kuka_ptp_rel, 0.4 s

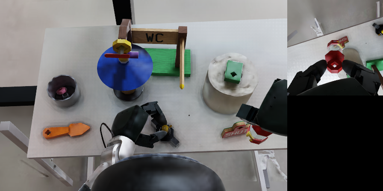R joints -53 -116 66 -26 -29 -28 -25, 227 -204 201, 25 -7 -97, 28 96 0, 28, tips -14 68 131, -15 104 129, -50 44 61. L joints -8 11 -35 -7 32 30 5, 273 -14 47, 1 -87 -50, 99 -7 15, 13, tips 24 76 119, 28 95 124, 53 42 46. Camera -8 5 766, 46 3 -89, 1 -100 -3

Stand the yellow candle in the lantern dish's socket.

R: GRIP(0.0)
L: PTP_REL {A1 -2.41, A2 -0.60, A3 0.84, A4 0.45, A5 -1.18, A6 3.78, A7 -4.11}
L: GRIP(0.0)
